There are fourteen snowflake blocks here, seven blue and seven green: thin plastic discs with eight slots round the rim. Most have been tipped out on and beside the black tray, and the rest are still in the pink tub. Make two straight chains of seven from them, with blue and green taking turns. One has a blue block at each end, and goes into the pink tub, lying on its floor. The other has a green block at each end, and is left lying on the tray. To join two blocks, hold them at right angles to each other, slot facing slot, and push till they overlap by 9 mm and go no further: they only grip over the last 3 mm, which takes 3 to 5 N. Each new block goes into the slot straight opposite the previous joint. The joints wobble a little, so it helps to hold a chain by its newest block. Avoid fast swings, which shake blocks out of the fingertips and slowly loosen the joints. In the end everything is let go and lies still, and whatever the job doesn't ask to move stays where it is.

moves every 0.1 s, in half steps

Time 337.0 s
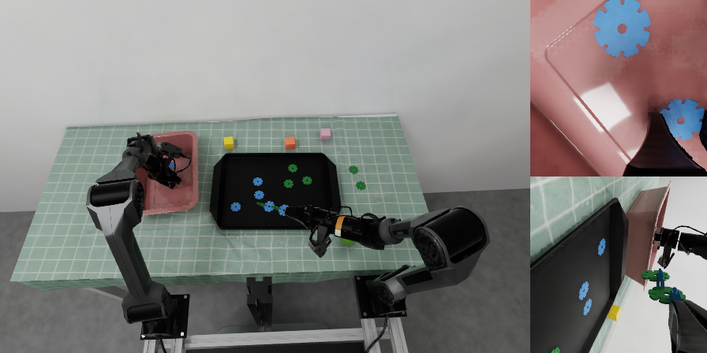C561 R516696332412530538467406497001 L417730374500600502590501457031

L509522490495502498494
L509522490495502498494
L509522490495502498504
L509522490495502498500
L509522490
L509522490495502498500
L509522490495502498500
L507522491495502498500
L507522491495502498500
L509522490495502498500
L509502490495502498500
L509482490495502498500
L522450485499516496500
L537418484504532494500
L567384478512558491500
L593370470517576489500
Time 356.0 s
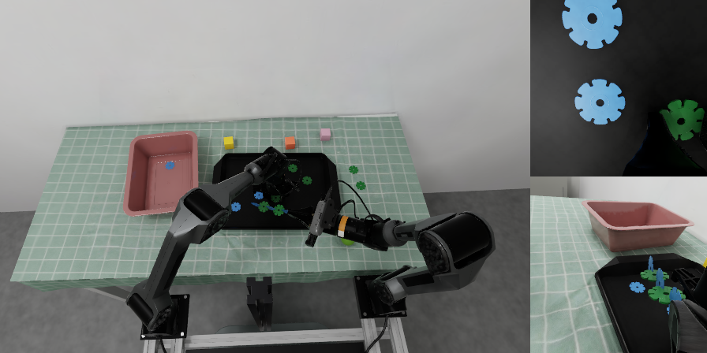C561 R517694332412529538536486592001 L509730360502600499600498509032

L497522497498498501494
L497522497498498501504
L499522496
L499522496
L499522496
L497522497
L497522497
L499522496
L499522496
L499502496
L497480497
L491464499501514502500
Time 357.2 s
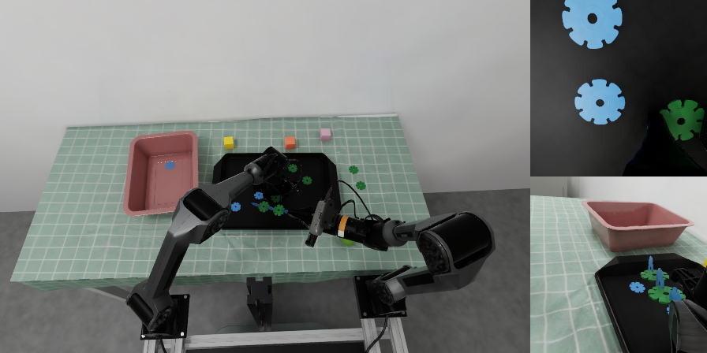C561 R517694332412529538536486592001 L509730360502600499600498509032

L487446505506532500500
L480430510513558499500
L473422513517574500500
L461428511520584501500
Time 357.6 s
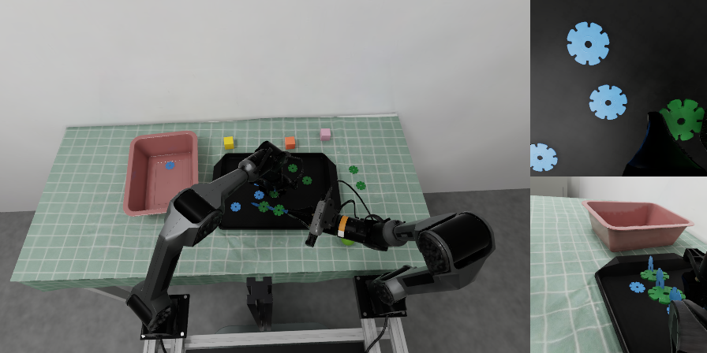C561 R517694332412529538536486592001 L507720360504600503598497479032

L455432511522586500500
L451436513523588499500
L451436511523588499500
L448442503523588498500
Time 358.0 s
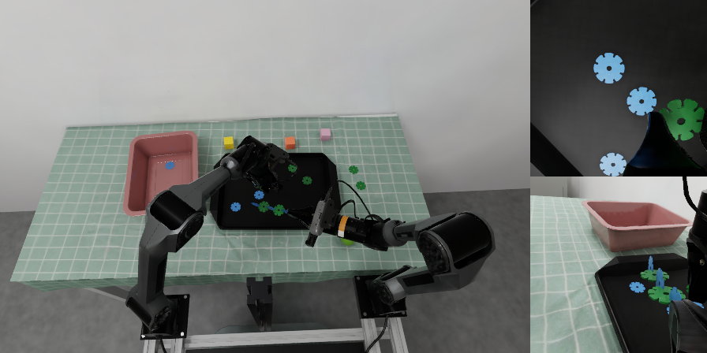C561 R517694332412529538536486592001 L499711362508599511577501436032

L447448497523588498500
L445458487522588496500
L445466481522588496500
L446480472522588496500
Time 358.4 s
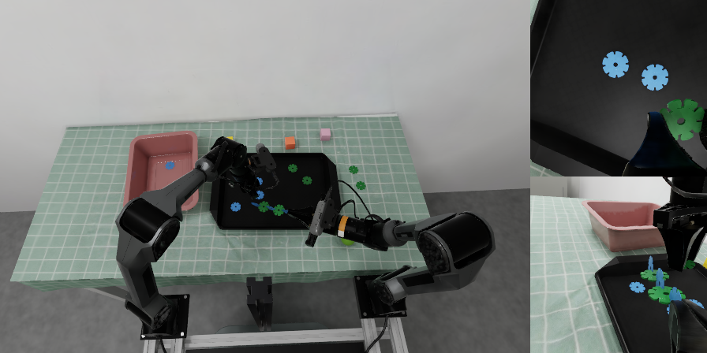C561 R517694332412529538536486592001 L490705359517597515537507408032

L446490467524588495500
L454502460524588495500
L459510456524588495500
L477514457520574496500
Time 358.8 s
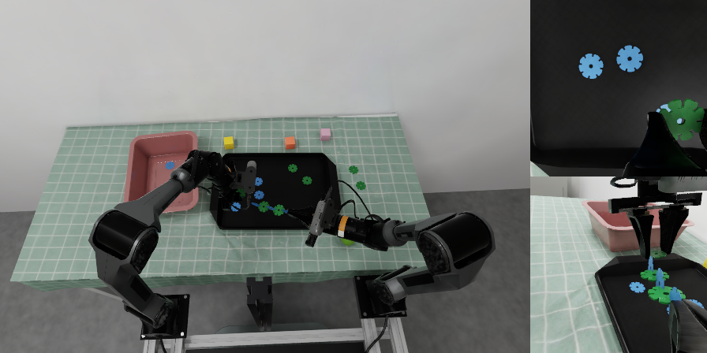C561 R517694332412529538536486592001 L481707351527595514490517402032

L490514459518558497500
L506504472508534499500
L517494483500518500500
L518490491498508501500
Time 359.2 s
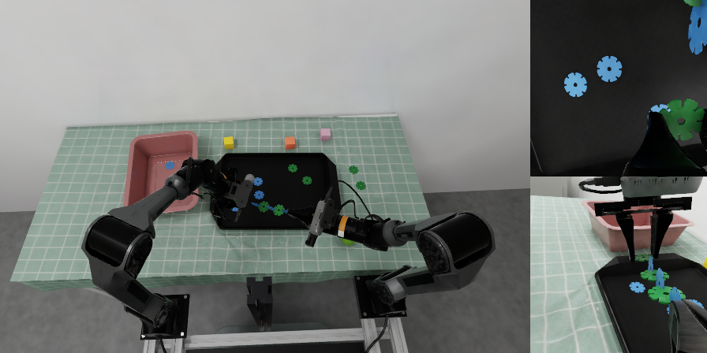C561 R517694332412529538536486592001 L481708347530594513473522406032

L515490494
L506494493
L504496494
L503496497
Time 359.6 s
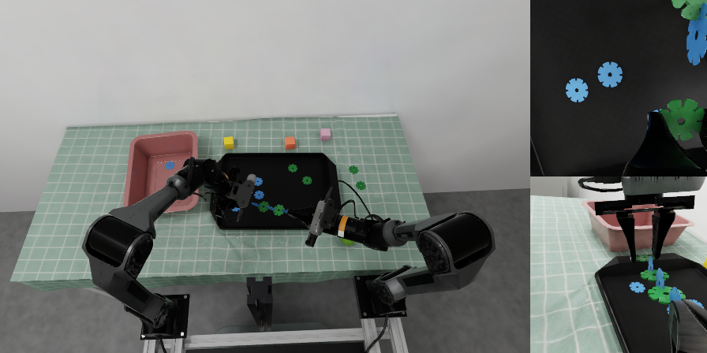C561 R517694332412529538536486592001 L482708347531594512472521406032

L503496497
hold
hold
hold
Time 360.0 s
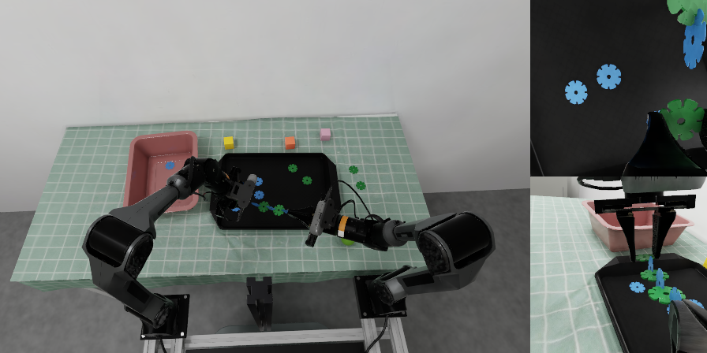C561 R517694332412529538536486592001 L482707347530595512471521407032

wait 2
L504498499497502499500
L507498497497504497500
L510498494497504497500
L512498493497504497500
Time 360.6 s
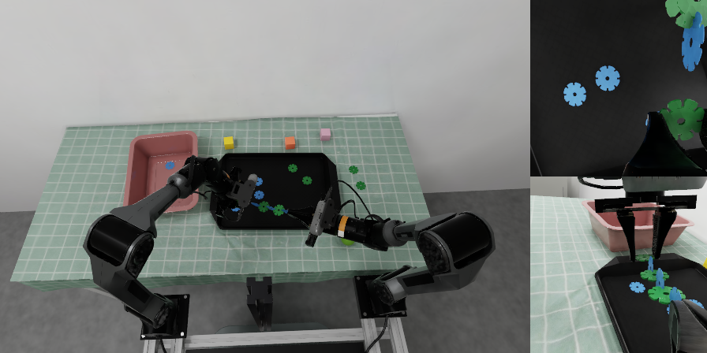C561 R517694332412529538536486592001 L483707346530595510470519407032

L514496492497504497500
L517494493495504498500
L517494493
L515496494
